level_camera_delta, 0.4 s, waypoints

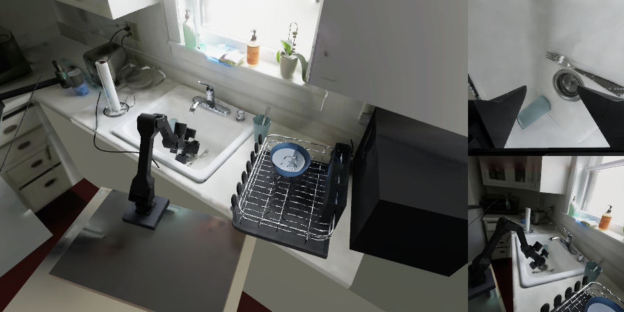R -234 1075 1123, 23 73 65, -29 68 -67, 85. Camera 1000, 0 71 70, 100 0 0

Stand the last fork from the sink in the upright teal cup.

R497530498467465484500
